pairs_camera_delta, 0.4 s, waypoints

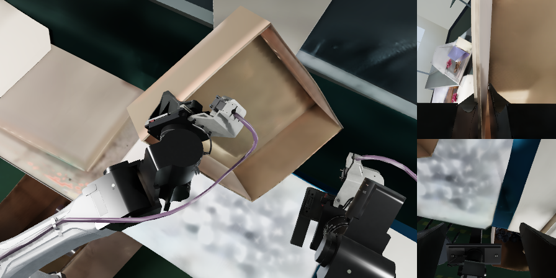R 215 175 718, 17 -7 98, 95 29 -15, 87. L -68 -74 704, 9 -85 53, 59 47 66, 6. Camera 1050, 0 -42 -91

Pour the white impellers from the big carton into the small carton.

R: position x=+0 y=+0 z=+0 rotation rx=+0.1 ry=+0.0 rz=+0.0 | L: position x=-17 y=+48 z=+5 rotation rx=-9.7 ry=+12.6 rz=-10.5 grip=-6
